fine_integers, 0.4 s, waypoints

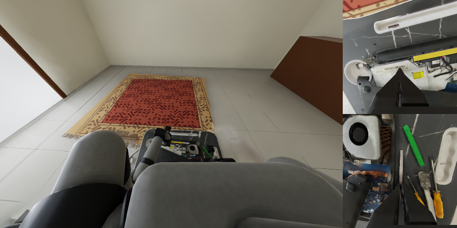R 285 -187 13, 32 9 -94, 2 -100 -9, 5. L 427 102 36, 27 -8 -96, -30 -95 -1, 0. Base. Camera 65 59 736, 70 0 -72, 0 -100 0
28530,-18739,1338,-30057,-146,-5016,490,42691,10218,3643,30386,-4664,4308,0,0,0,0

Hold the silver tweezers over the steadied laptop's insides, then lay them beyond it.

28939,-18424,5293,-30084,-480,-4764,0,42527,10220,3425,30380,-4670,4208,0,0,0,5
